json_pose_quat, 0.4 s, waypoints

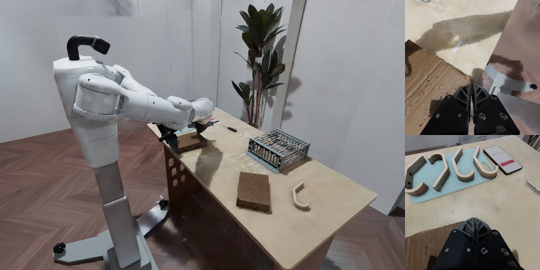R 546 122 32, 18 54 -82, 95 -31 0, 0. L 344 32 32, 23 -41 -88, -86 -50 0, 0. Camera -51 -930 688, 44 75 -49, 86 -51 0
{"right": {"position": [0.546, 0.122, 0.032], "rotation": [0.172, -0.773, -0.561, -0.241], "gripper": 0.000}, "left": {"position": [0.344, 0.032, 0.032], "rotation": [0.122, 0.841, -0.484, 0.209], "gripper": 0.000}}

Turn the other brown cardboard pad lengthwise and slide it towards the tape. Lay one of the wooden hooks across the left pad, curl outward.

{"right": {"position": [0.551, 0.106, 0.068], "rotation": [0.171, -0.772, -0.564, -0.238], "gripper": 0.015}, "left": {"position": [0.337, 0.039, 0.067], "rotation": [0.117, 0.843, -0.482, 0.207], "gripper": 0.015}}
